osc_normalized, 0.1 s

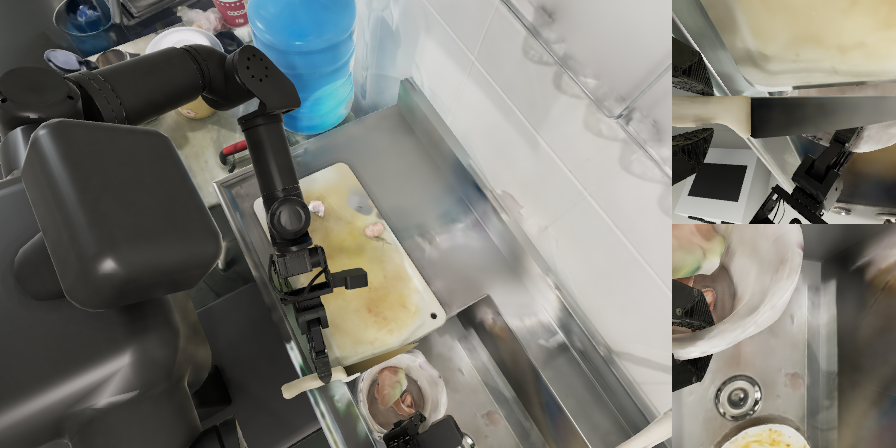R 315 -365 59, 49 -1 -87, -1 -100 1, 9. L 164 -172 180, -22 -79 -57, -3 -58 82, 32. Camera 172 -211 1080, 18 33 -93, 88 -48 0

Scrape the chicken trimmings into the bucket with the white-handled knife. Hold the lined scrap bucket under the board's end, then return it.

[0.000, 0.000, 0.000, 0.000, 0.000, 0.000, 1.00, -0.003, 0.093, 0.016, 0.000, 0.004, 0.002, 1.00]
